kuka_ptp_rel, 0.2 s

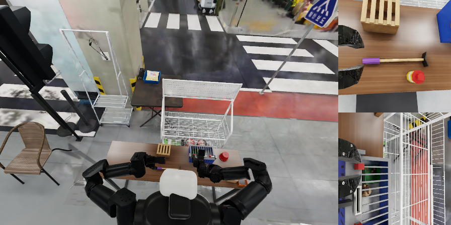R joints 81 -123 -41 -134 -106 -21 -63, 443 -189 153, 71 -1 -71, -1 -100 0, 24. L joints -55 60 -70 -145 13 76 -44, 351 137 148, 20 -26 -94, -98 0 -21, 34. Camera -51 58 1303, 64 0 -77, 4 -100 3

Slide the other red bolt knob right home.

R: PTP_REL {A1 -2.66, A2 4.50, A3 1.88, A4 -1.02, A5 0.67, A6 2.79, A7 2.02}
R: GRIP(24.5)
L: GRIP(35.4)
